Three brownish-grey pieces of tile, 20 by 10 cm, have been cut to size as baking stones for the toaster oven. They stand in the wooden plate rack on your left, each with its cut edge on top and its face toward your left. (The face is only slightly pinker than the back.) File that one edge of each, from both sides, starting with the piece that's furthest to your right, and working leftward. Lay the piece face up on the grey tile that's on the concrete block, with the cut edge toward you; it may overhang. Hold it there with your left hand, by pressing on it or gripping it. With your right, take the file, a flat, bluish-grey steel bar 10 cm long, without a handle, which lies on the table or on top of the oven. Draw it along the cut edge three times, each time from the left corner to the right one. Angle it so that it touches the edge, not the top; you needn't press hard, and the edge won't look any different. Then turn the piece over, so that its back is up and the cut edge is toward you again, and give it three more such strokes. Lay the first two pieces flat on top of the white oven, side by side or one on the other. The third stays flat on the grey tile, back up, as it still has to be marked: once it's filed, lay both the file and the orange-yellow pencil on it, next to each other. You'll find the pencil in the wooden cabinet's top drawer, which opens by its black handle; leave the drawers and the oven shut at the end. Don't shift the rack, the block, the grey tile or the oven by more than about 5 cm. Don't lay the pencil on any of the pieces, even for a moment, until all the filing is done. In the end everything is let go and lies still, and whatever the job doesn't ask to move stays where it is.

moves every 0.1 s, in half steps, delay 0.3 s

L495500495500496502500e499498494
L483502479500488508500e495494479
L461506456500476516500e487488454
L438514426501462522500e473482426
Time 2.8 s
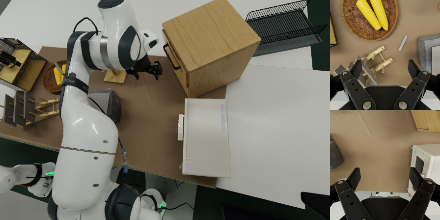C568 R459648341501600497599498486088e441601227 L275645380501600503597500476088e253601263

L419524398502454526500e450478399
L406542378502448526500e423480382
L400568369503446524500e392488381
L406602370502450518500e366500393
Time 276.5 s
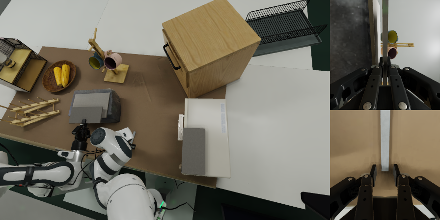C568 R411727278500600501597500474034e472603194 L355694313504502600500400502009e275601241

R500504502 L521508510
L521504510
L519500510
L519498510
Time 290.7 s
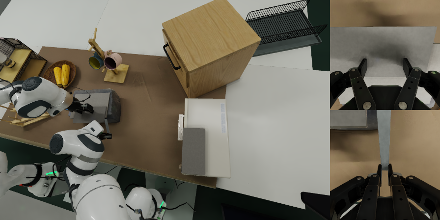C568 R387704292502596527600499495014e466600197 L354699326500600500400500504071e264600252

R511498477492498500490 L498506499
R510498479492498500490 L498506499
R509496484494498499490 L498506499
R506496488 L498506499
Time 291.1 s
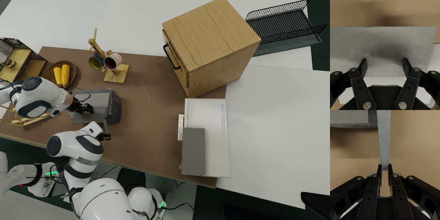C568 R388702290501596527600500495014e470602195 L354699326500600500400500504071e264600252

R503496493 L498506499
R501498498 L498506499
L498506499
L498508499
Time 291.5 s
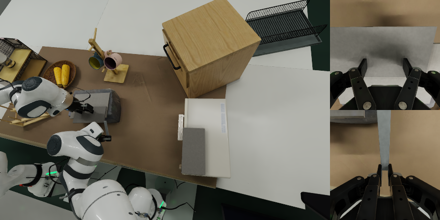C568 R389701288501597524600500496014e471602194 L354699326500600500400500504071e264600252

L498506499
L498506499
R470506505 L498506499
R440510506 L498508499
R412514510 L498506499
R415512516500500500490 L498506499
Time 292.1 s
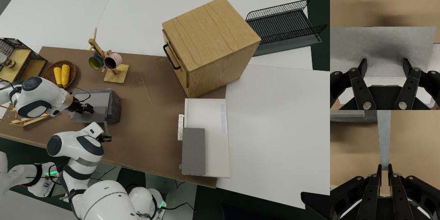C568 R389701287501597524600500496014e471602194 L354699326500600500400500504071e264600252

R406510522 L498506499
R399506525504504499490 L498506499
R389504528506504501490 L498506499
R407502526506506501490 L498506499
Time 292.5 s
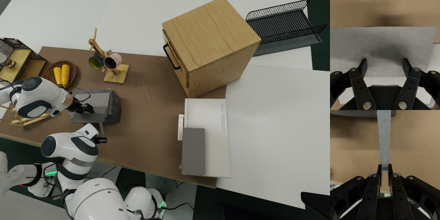C568 R381702285500598522600500498014e466600197 L354699326500600500400500504071e264600252

R403506527510506500490 L498506499
R400510527514506499490 L498506499
R389512526518504500490 L498508499
R405512524516504500490 L498506499
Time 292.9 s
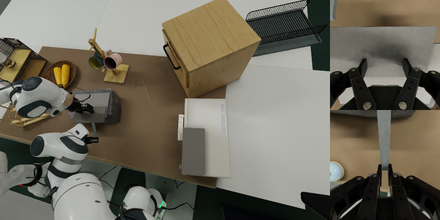C568 R369703286500597522600500499014e457597202 L354699326500600500400500504071e264600252

R404516528520504499490 L498506499
R401518535525504500490 L498506499
R394520539531504501490 L498506499
R407520534527504500490 L498506499
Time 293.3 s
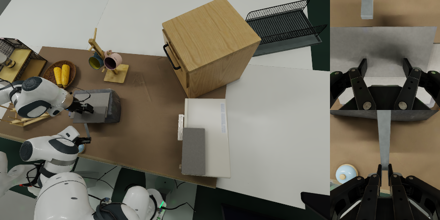C568 R357704287501596528600500498014e446596204 L354699326500600500400500504071e264600252

R404524539527502500490 L498506499
R402526545529502501490 L498506499
R404524547529502501490 L498506499
R417524542523502501490 L498506499
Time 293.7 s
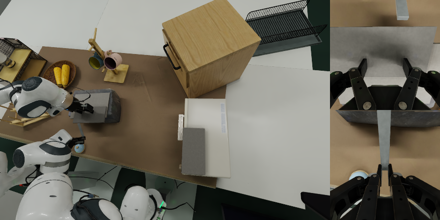C568 R346707289502593537600499498014e435595206 L354699326500600500400500504071e264600252

R430520537515502503490 L498506499
R450512532511500504490 L498506499
R464506531509500504490 L498508499
R489504525505500505490 L498506499
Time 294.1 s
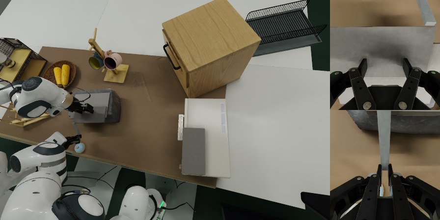C568 R337710293503589546600498497014e424597208 L354699326500600500400500504071e264600252

R511502522501500506490 L498508499
R535500519497500505490 L498506499
R554500512495498505490 L498506499
R569498506491498506490 L498506499
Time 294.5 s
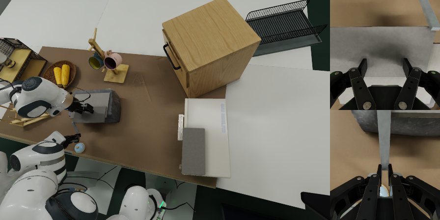C568 R335712295504588547600498496014e420598209 L354699326500600500400500504071e264600252

R578496498487498507490 L498506499
R579494494487498507490 L498508499
R578494490487498507490 L498508499
R575494487487496507490 L498508499
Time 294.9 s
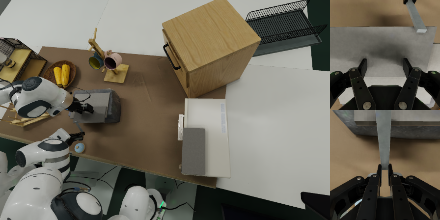C568 R342713297505589545600497495014e423597209 L354698326500600500400500504071e264600252

R574494485485496508490 L498506499
R574494485485496508490 L498506499
R575494487487498507490 L498508499
R577494486487498505490 L498506499
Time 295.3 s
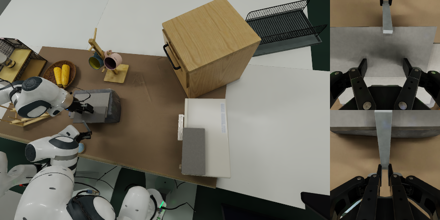C568 R354712297504592539600497495014e432596208 L354699326500600500400500504071e264600252

R577494486487498505490 L498506499
R577494486486498503490 L498506499
R577494486486498503490 L498508499
R576494484486498503490 L498508499
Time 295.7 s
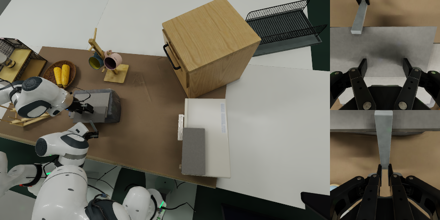C568 R365712297503594533600498496014e442595206 L354699326500600500400500504071e264600252

R576494484487498505490 L498508499
R571494486487500505490 L498508499
R563494487489500505490 L498508499
R551496490491498504490 L498506499
